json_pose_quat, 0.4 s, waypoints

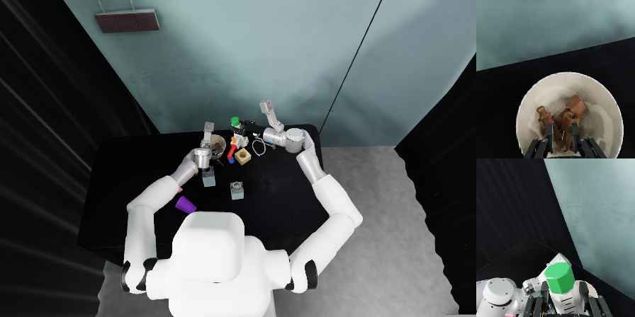R 592 -56 344, 49 82 -30, 79 -56 -25, 41. L 649 78 60, 64 -7 -77, -13 -99 -1, 26. Camera -96 -48 1296, 49 -1 -87, -1 -100 1
{"right": {"position": [0.592, -0.056, 0.344], "rotation": [0.357, -0.747, -0.302, -0.473], "gripper": 0.041}, "left": {"position": [0.649, 0.078, 0.060], "rotation": [0.017, 0.938, -0.064, 0.341], "gripper": 0.026}}

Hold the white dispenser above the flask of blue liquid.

{"right": {"position": [0.557, -0.037, 0.326], "rotation": [0.425, -0.675, -0.305, -0.520], "gripper": 0.000}, "left": {"position": [0.640, 0.077, 0.105], "rotation": [0.038, 0.929, -0.086, 0.357], "gripper": 0.027}}
